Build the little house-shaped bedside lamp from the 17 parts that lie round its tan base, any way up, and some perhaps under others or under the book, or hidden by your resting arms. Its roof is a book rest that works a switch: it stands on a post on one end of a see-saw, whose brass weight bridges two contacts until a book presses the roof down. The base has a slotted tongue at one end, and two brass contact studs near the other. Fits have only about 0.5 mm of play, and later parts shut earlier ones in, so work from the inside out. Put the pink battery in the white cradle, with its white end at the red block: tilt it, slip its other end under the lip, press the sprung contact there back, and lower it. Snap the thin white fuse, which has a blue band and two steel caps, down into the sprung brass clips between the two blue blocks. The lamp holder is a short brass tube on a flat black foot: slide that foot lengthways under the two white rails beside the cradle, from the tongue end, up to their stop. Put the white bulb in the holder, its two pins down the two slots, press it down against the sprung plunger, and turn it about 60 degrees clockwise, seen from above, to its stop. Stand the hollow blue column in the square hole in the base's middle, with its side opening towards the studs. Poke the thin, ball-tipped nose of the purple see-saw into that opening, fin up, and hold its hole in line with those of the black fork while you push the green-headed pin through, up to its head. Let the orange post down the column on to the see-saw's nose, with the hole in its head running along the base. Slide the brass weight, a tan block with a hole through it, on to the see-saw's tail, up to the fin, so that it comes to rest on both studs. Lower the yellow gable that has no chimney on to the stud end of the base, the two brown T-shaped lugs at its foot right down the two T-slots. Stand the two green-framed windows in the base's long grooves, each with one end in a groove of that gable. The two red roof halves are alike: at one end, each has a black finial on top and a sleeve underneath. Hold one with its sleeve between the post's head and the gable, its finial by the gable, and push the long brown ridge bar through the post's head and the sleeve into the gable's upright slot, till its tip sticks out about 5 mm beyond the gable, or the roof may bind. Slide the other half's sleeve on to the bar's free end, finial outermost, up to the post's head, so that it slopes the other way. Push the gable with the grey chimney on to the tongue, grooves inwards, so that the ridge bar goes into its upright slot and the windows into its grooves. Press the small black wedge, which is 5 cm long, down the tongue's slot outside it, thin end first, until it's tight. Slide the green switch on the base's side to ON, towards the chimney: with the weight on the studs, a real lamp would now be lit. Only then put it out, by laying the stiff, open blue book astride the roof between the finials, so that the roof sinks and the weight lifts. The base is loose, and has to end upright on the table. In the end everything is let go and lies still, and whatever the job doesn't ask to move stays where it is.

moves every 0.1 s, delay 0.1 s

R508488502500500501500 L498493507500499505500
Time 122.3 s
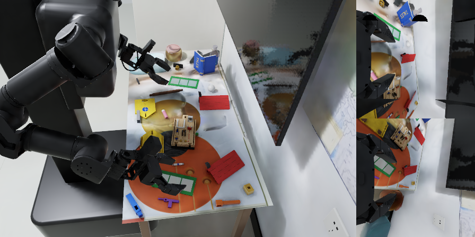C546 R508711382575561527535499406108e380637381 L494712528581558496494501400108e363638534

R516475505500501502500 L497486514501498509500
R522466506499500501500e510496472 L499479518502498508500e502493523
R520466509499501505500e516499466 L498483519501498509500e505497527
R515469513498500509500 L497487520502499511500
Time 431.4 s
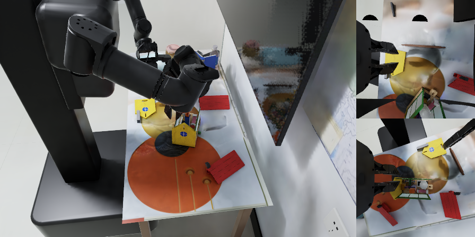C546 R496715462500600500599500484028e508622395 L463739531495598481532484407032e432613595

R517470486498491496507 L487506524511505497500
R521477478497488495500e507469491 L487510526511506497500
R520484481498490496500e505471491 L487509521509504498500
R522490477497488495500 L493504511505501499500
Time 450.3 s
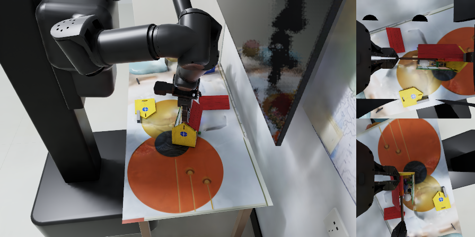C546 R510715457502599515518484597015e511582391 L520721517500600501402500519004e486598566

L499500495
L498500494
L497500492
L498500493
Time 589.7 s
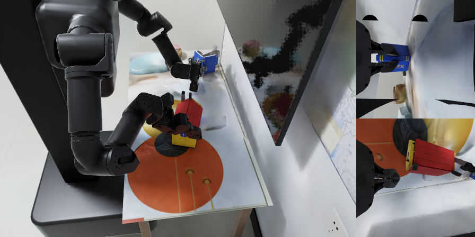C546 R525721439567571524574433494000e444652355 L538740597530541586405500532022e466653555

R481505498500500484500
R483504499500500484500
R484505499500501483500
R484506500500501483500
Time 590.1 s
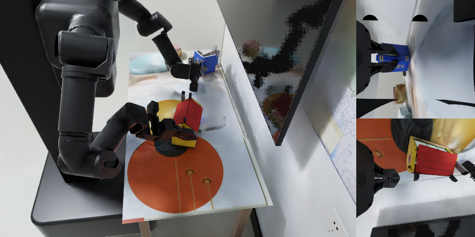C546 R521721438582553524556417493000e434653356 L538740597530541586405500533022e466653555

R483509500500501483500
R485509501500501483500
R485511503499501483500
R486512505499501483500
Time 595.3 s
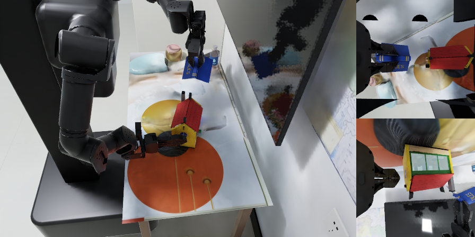C546 R511731443598505521507401491000e424665379 L523691526508597521403502525022e472618578

L493496464488498503490e507497495
L494495466488499503490e507496496
L495494467489499502490
L495497465488498503490
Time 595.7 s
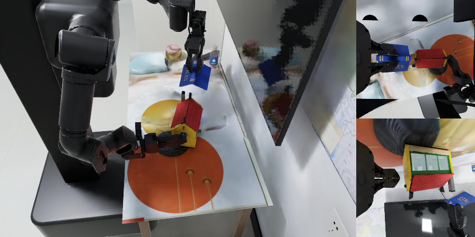C546 R511731443598505521507401491000e424665379 L520689511503600504403502523022e474619576

L492499465488499504490
L494501467488498503490
L494503466487498503490
L493504467488498504490
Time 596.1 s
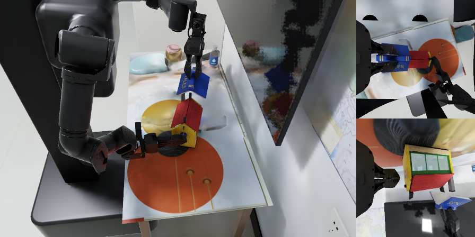C546 R511731443598505521507401491000e424665379 L518689497499599486402502521022e474625573

L493507468488499504490
L493511468488499503490
L493513471490498503490
L494508481494499503490
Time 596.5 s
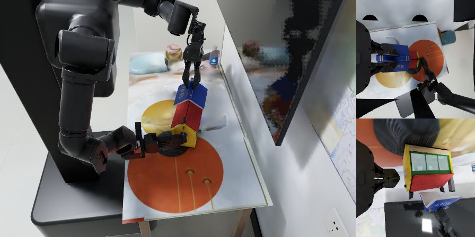C546 R511731443598505521507401491000e424665379 L515692483495595470402501519022e472633570

L497511489496499502490
L499514492497499501490
L496515493497500502490
L497511494
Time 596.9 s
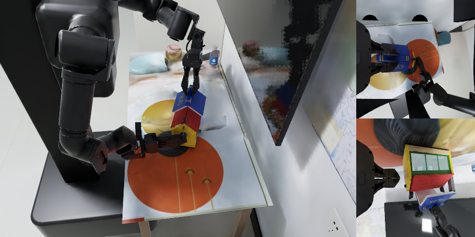C546 R511731443598505521507401491000e424665379 L514698477493593463402501519022e470638568

L499509496498499501490
L499508495
L499507496
L499507496499500501490
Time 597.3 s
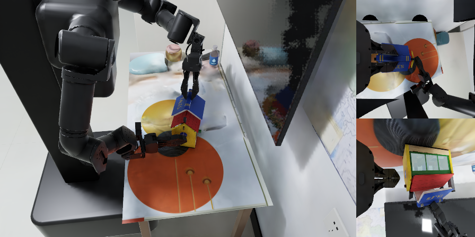C546 R511731443598505521507401491000e424665379 L514701476493592461402500518022e469640567

L498508497
L498507498499500501490
L498503498
hold
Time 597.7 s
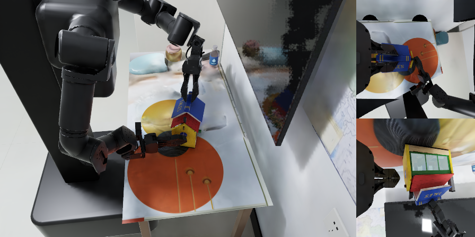C546 R511731443598505521507401491000e424665379 L513703475493591460402500519022e469641566

hold
hold
L499506500
L497511499500498501490
L496514499
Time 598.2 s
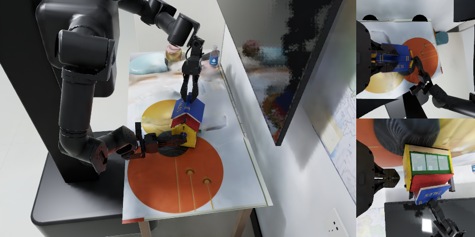C546 R511731443598505521507401491000e425665379 L513704475493591460402500518022e468642566

L496513499
L498509500
L498508500
L499508500
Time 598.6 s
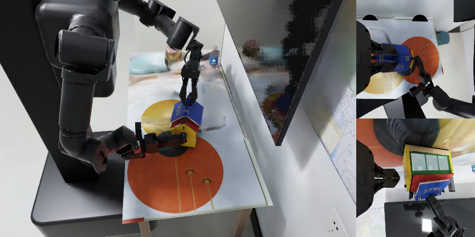C546 R511731443598505521507401491000e425665379 L512708474493591460401500517022e467643566

L499509500
L499508500
L499506500
L499505500
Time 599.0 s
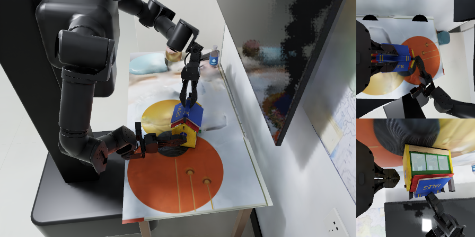C546 R511731443598505521507401491000e425665379 L512711474493591460401500517022e467644565

L499505500
L499505501
L499504501
L499503500
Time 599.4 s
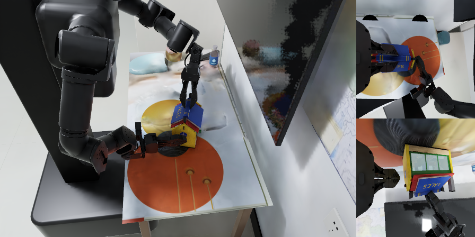C546 R511731443598505521507401491000e425665379 L512712474493591460401500517022e467645565

L499503500
L499502501
L499502501
L499502501
L499502501
L499502501
L499502501
L499502501
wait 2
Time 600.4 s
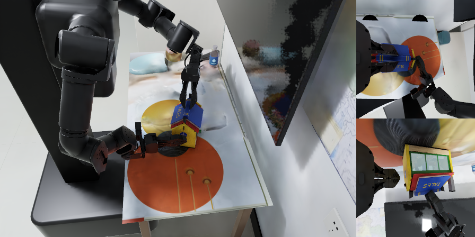C546 R511731443598505521507401491000e425665379 L512713474493591460401500517022e466645565

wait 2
L500500500501500500523
L500500500501500500523
L500499499500500500520
L500498499500500499509
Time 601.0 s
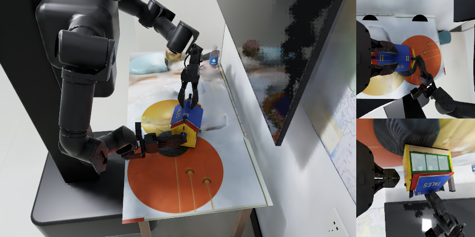C546 R511731443598505521507401491000e425665379 L512713474492592461401499517038e467645565

hold
hold
hold
hold
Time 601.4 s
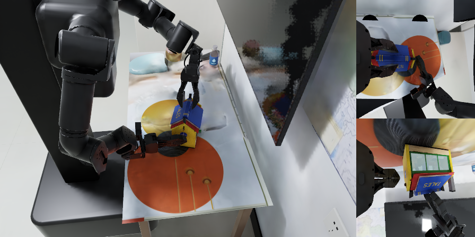C546 R511731443598505521507401491000e425665379 L512713474493592460401500517044e467645565

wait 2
L501496502
L501492504
L502483507
L504477509
L506469512
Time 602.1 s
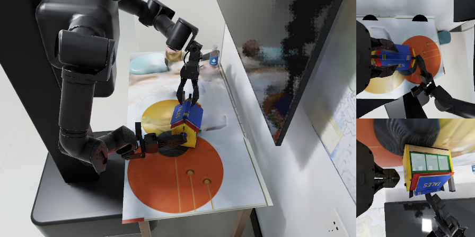C546 R511731443598505521507401491000e425665379 L511709476493592461401499517044e466643567

L505464514
L506465513
L505470511
L503483506
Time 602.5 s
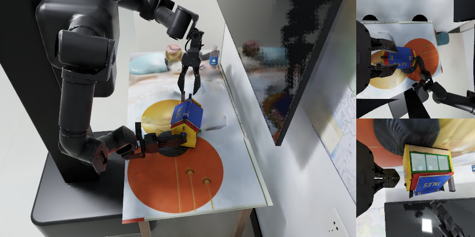C546 R511731443598505521507401491000e425665379 L513696482493592461401499517044e467638571

L503493501
L500498499
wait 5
R492495491500500500540
R486491484500500500540
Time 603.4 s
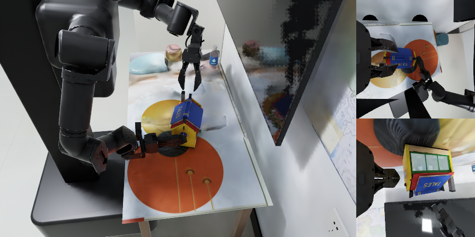C546 R510730442598505521507401490003e424665378 L513693483493592461401500517044e467636572

R483493482499500500533
R489496490499500500515
R491496492499500500505
R492494491
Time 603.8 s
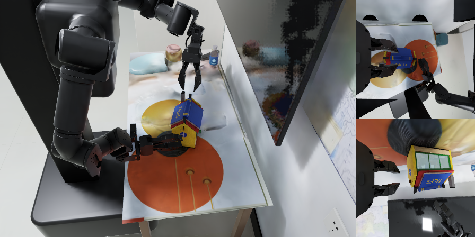C546 R506727437598505521507401491039e421662373 L513693483493592461401500517044e467636572

R491495490
R493496492
R494497493
R495497494
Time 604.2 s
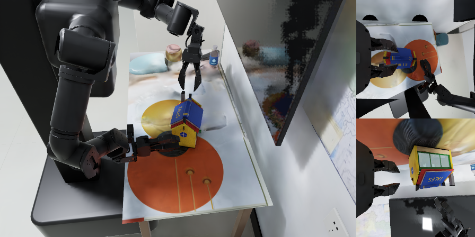C546 R503726434598505521507401491040e420660370 L513693483493592461401500517044e467636572

R495498494
R495497494
R495498494
R496499496
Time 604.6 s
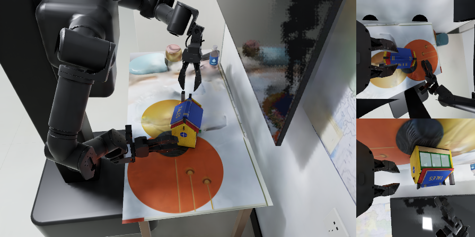C546 R502725432598505521507401491040e419659368 L513693483493592461401500517044e467636572

R498500498
hold
hold
hold
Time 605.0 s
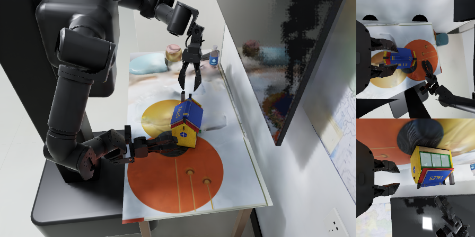C546 R501724432598505521507401491040e419658368 L513693483493592461401500517044e467636572

hold
hold
hold
hold
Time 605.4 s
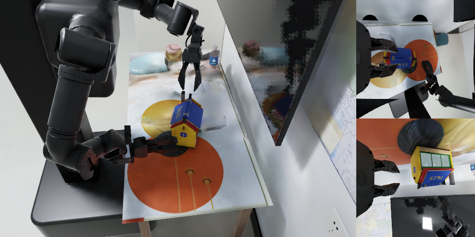C546 R501724432598505521507401492040e419658368 L513693483493592461401500517044e467636572

hold
hold
hold
hold
